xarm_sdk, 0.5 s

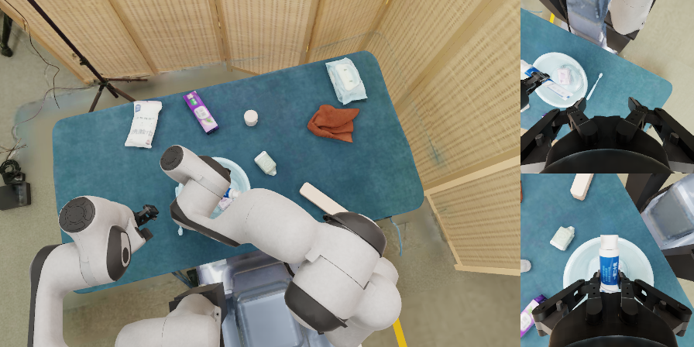R 396 82 157, -11 -22 -97, -89 45 0, 30. L 304 309 294, 1 0 -100, -47 88 0, 85. Camera 169 -19 1227, 23 -4 -97, -19 -98 0
right.set_servo_cartesian([395.9, 81.6, 156.6, -179.9, -14.2, -116.6])
right.set_gripper_position(297)
left.set_servo_cartesian([304.1, 308.6, 293.9, -179.7, 0.2, -152.1])
left.set_gripper_position(850)

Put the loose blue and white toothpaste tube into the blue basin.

right.set_servo_cartesian([397.0, 73.9, 117.5, -180.0, -14.3, -116.6])
right.set_gripper_position(2)
left.set_servo_cartesian([304.0, 308.4, 294.0, -179.8, 0.2, -152.1])
